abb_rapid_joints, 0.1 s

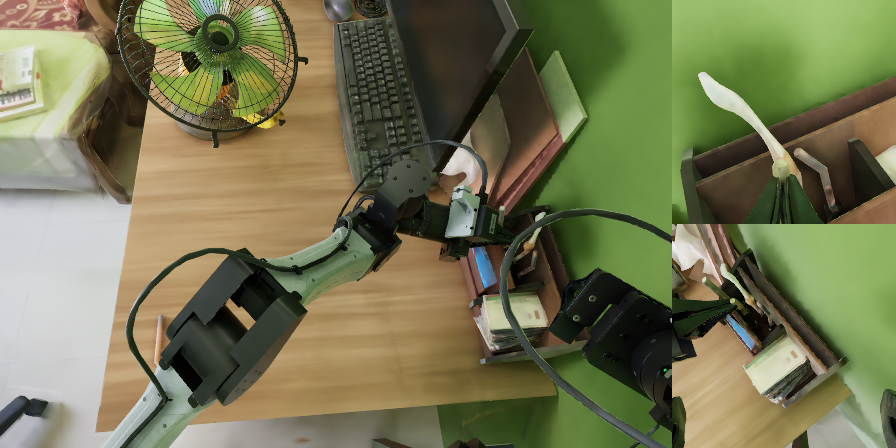R joints -46 51 75 -77 -12 -6, 159 -349 296, 56 -29 -78, -57 -82 -10, 98. L joints -49 152 112 40 59 14, 312 -347 134, -30 -95 -1, -93 29 -23, 4. Camera 95 -61 675, 43 -6 -90, -7 -100 3
T_ROB_R: MoveAbsJ [-46.3,50.7,75.2,-77.2,-11.7,-5.6], vmax, fine, tool0;
T_ROB_R: g_MoveTo 98.1;
T_ROB_L: MoveAbsJ [-49.1,152.2,112.0,39.6,58.5,13.9], vmax, fine, tool0;
T_ROB_L: g_MoveTo 4.2;

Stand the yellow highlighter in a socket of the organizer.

T_ROB_R: g_MoveTo 98.2;
T_ROB_L: MoveAbsJ [-49.1,152.5,111.8,39.6,58.3,13.7], vmax, fine, tool0;
T_ROB_L: g_MoveTo 0.0;
